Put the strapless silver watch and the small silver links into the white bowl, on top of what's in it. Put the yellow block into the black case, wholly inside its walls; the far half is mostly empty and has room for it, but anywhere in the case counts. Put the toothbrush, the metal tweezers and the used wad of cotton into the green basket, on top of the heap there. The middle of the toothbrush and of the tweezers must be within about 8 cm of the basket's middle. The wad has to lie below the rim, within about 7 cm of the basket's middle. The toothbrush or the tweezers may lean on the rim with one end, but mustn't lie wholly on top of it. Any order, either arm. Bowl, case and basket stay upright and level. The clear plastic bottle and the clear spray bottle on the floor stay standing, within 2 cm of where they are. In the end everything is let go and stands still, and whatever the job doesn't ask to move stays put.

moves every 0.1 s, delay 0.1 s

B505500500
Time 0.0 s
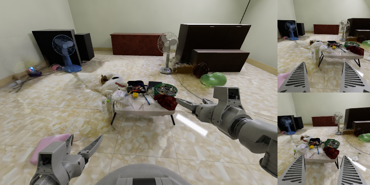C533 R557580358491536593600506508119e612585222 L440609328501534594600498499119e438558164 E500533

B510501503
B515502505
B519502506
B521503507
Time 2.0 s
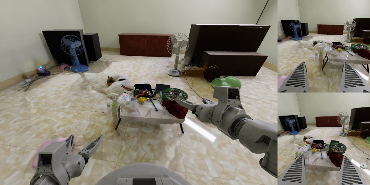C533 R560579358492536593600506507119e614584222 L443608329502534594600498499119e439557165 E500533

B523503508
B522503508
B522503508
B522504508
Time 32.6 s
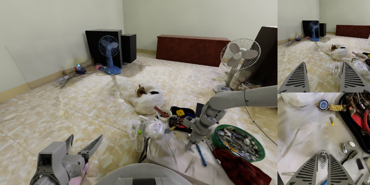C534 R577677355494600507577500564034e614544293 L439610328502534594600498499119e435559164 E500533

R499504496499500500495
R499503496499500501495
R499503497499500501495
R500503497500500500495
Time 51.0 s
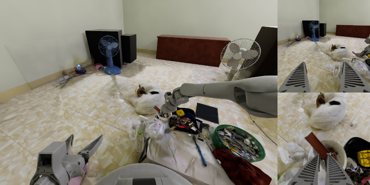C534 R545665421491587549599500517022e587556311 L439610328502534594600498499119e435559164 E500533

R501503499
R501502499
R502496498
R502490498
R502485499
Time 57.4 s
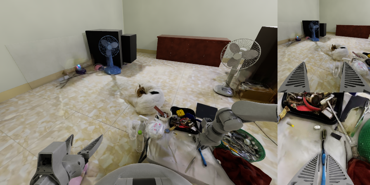C534 R593677352501598517600500495023e623548275 L439610328502534594600498499119e435559164 E500533

R498498503501500500495
R499499501500500501495
R499500499500500500495
R500500500500500500495
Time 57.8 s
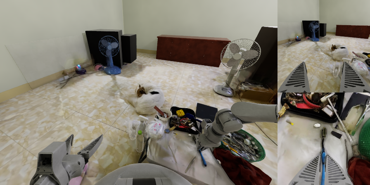C534 R593677352501598517600500496015e623547276 L439610328502534594600498499119e435560164 E500533

R500500499500500500495
R500500499500500500495
R500500499500500500495
R500494500500500500508
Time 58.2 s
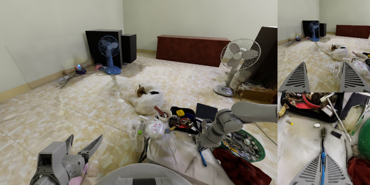C534 R593677351501598517600500495014e623547275 L439610328502534594600498499119e435560164 E500533

R500488500
R500485500
R498484500
R498485501
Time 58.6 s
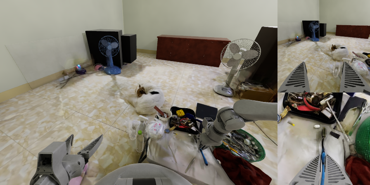C534 R593673351501598517600500495014e624546274 L439610328502534594600498499119e435560164 E500533

R498485501
R499484500e501490500
R499483501e501489500
R498479507
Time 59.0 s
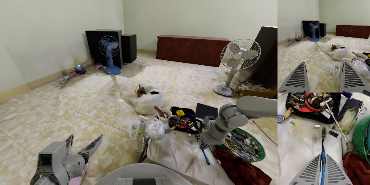C534 R594668350501599517600500495014e625543273 L439610328502534594600498499119e435560164 E500533

R498481504
R498486499
R498485500
R498484501
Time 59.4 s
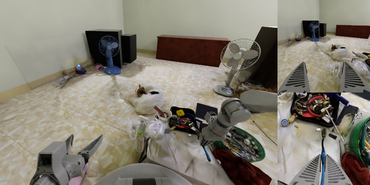C534 R593662351501598517600500495014e625541272 L439610328502534594600498499119e435560164 E500533

R498483501
R498483501
R498483501e501490500
R499483501e501489500
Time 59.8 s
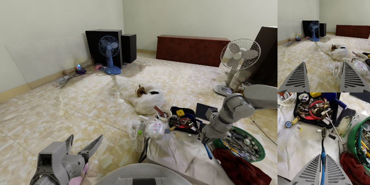C534 R594657351501599517600500495014e626540271 L439610328502534594600498499119e435560164 E500533

R498483507
R498491504
R498499498
R498500497
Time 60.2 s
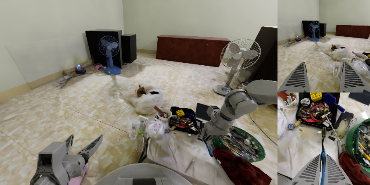C534 R593652352501598518600500495014e626537270 L439610328502534594600498499119e435560164 E500533

R499500498
R499501498
R499501498
R499500498
R499500498
R499501498
R499501498
R499500498
R499500498
R499501498
R501501500e500500502
R508501507501499500500e499500503
R518502516502499500500e499500504
R529502523503499500500e499501505
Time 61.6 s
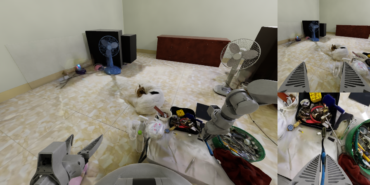C534 R595652355500598519600500496014e626537271 L439610328502534594600498499119e435560164 E500533

R538502525503499500500e499501505
R546503521502499500500e498501505
R553502517502499499500e498502506
R557501511e498502506
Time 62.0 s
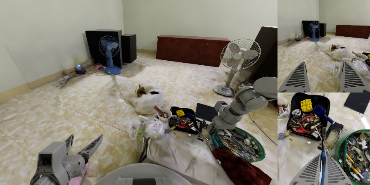C534 R611652365500597525600501498014e626537273 L439610328502534594600498499119e435560164 E500533

R558500504e498502507
R559499496497501500500e497503508
R557497488495503500500e497503508
R552498481494504500500e497503507
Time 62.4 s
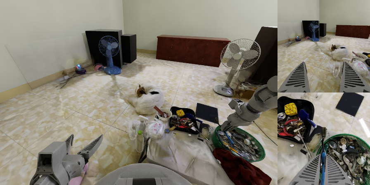C534 R635650368501597524600500498014e625538275 L439610328502534594600498499119e435560164 E500533

R545498479495504500500e498503505
R535497480496504500500e499502503
R525497483497504501500e499502503
R514498490498503501500e499501503
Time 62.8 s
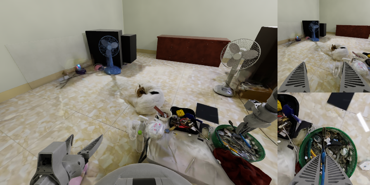C534 R652649361502598519600500493014e624538277 L439610328502534594600498499119e435560164 E500533

R506501495e499501502
R501502497
R499502497
R499501498
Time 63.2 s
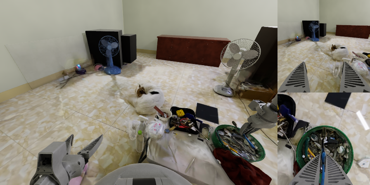C534 R655648360501598518600500491014e624539277 L439610328502534594600498499119e435560164 E500533

R499501498
R499501498
R499501498
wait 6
R500507501
R501513502
R500516503
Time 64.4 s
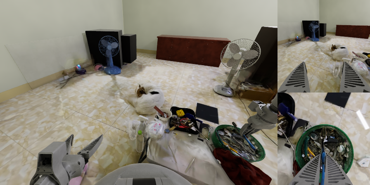C534 R655650359502599517600500491014e624539277 L439610328502534594600498499119e435560164 E500533

R499516502
R499516502
R500515502
R499515501
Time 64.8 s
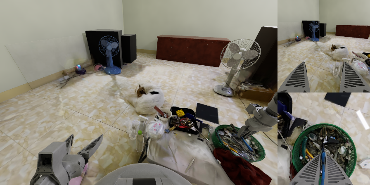C534 R655655360502598517600500491014e623542279 L439610328502534594600498499119e435560164 E500533

R499516501
R499517500
R499517500
R499513500
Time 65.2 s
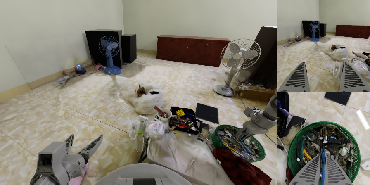C534 R655661360502598517600500491014e622544281 L439610328502534594600498499119e435560164 E500533

R499509500
R499507501
R499504501500500500514
R498502502500500500513
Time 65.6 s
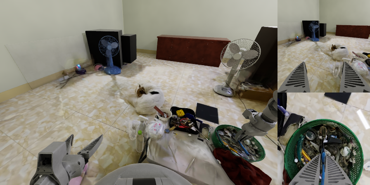C534 R655665360502599517600500491016e621546281 L439610328502534594600498499119e435560164 E500533

R498501502500500500509
R499500501
hold
hold
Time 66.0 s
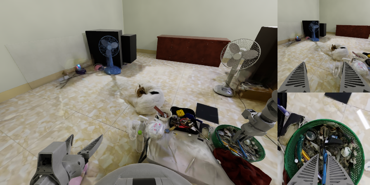C534 R655665360502599517600500491026e621546282 L439610328502534594600498499119e435560164 E500533

R499494501
R498488501500499501500
R498484501
R498483501e504486495
R499486500e504487495
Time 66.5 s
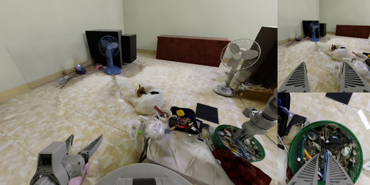C534 R654662359501599516600500492026e622544281 L439610328502534594600498499119e435560164 E500533

R497482507502498500500
R494483503
R495484499501498500500
R495484499500497500500
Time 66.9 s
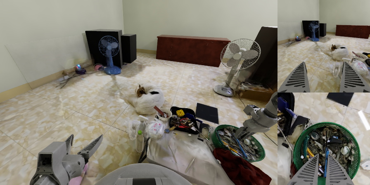C534 R652656359501599517600500494026e623540279 L439610328502534594600498499119e435560164 E500533

R496485499
R494485500501498500500
R498490500
R500495500
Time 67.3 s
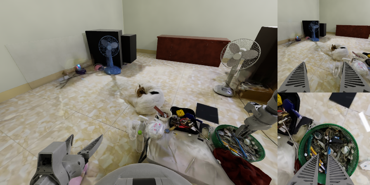C534 R650651359500599517600500497026e624538276 L439610328502534594600498499119e435560164 E500533

hold
hold
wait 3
R500501501500499499500e499500502
R499502504500496498500e499500502
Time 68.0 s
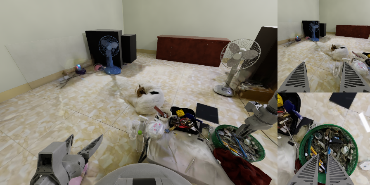C534 R650650359500598517600500497026e625537276 L439610328502534594600498499119e435560164 E500533

R498503510501491496500e499500503
R493504516502486495500e499500503
R488506519502482495500e499501503
R482507522502478495500e499501503
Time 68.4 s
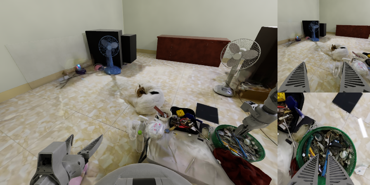C534 R650651362504598519599493512026e624537276 L439610328502534594600498499119e435560164 E500533

R474510523502473494500e499501503
R463512522502469495500e499500503
R452513520501466496500e499500503
R443512517501463496500e499501504
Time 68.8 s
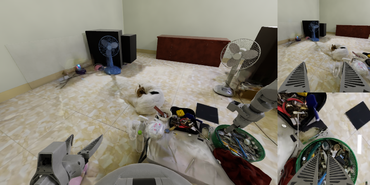C534 R640655371505597524586484548026e624537277 L439610328502534594600498499119e435560164 E500533

R434515508500461497500e499501503
R427518496498459498500e499501503
R423519486496458498500e498501504
R423519475495457499500e498501505
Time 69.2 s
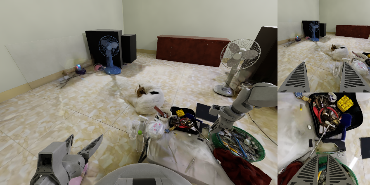C534 R616660373498597524546480586026e623537278 L439610328502534594600498499119e435560164 E500533

R426520463494457499500e498501504
R432518455493459499500e498501503
R440516449493461499500e498501504
R450515445492463498500e499501503
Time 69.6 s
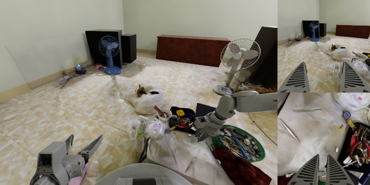C534 R589666359490599513489486598026e623538280 L439610328502534594600498499119e435560164 E500533

R460511447493465498500e498501504
R468509451494469498500e499501503
R477508456494474498500e499501502
R484505465495479498500e499501503
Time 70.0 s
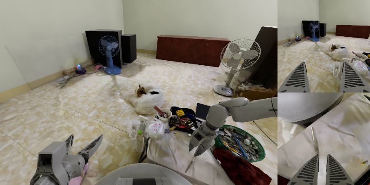C534 R576670340492600500446496584026e622538281 L439610328502534594600498499119e435560164 E500533

R490505471496485499500e499500502
R494504481498491500500e500500501
R497501492499496500500e500500500
R498499499
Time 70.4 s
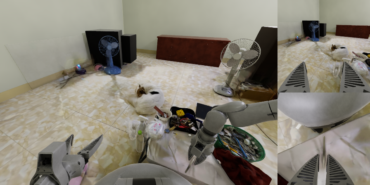C534 R573672330494600494431500573026e622538281 L439610328502534594600498499119e435560164 E500533

hold
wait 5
R499507499
R500513499
R500514499
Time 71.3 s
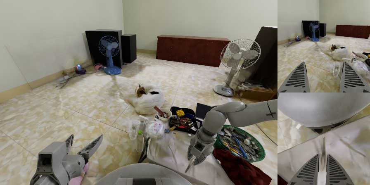C534 R572673330494600494431500572026e622538282 L439610328502534594600498499119e435560164 E500533

R501511499
R501508500
R501506501
R500505501
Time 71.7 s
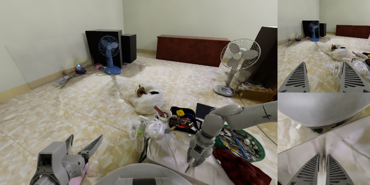C534 R572677330494600494430500572026e621540283 L439610328502534594600498499119e435560164 E500533

R500503501500501500495
R501502501500501500495
R500502501500501500495
R500501500500501500495
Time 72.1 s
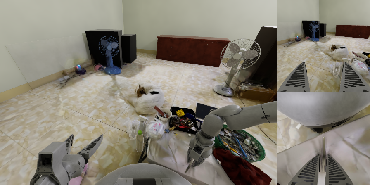C534 R572678330494600494431500572020e621540284 L439610328502534594600498499119e435560164 E500533

R500501500500501500495
R500500500500501500495
R500500500500501500495
R500500500500501500495
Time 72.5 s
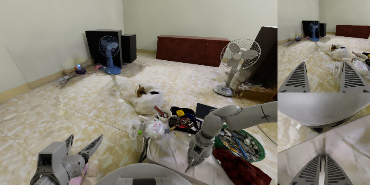C534 R572678330494600494431500572012e621540284 L439610328502534594600498499119e435560164 E500533

R499500500500501500495
R499500500500501500495
R500500500500500500495
R500500500500500500495
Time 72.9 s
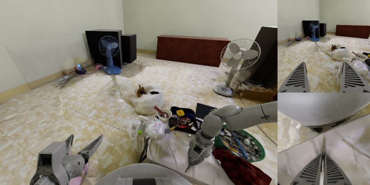C534 R572678330494600494431500572007e621540284 L439610328502534594600498499119e435560164 E500533

R500500500500500500509
R500494500
R501488500500501500500
R502485502
R503485502
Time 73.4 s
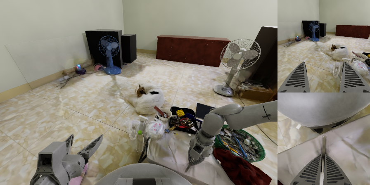C534 R572675330494600494431501573007e621539283 L439610328502534594600498499119e435560164 E500533

R502484502
R501488502500501501500
R503488503501502501500
R505487502500503500500
